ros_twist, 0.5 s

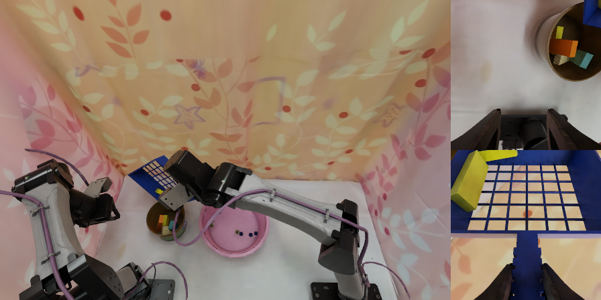R 267 166 294, 60 46 -66, 32 61 72, 20. L 167 389 221, 12 -19 -97, 15 -97 21, 35. Camera -83 23 859, 62 4 -79, 2 -100 -3

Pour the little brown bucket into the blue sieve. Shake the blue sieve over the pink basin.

right_twist: {linear: {x: -0.006, y: 0.002, z: 0.000}, angular: {x: -0.01, y: -0.01, z: 0.01}}
right_gripper: {position: 0.000}
left_twist: {linear: {x: 0.000, y: 0.000, z: 0.000}, angular: {x: 0.00, y: 0.00, z: 0.00}}
left_gripper: {position: 0.036}
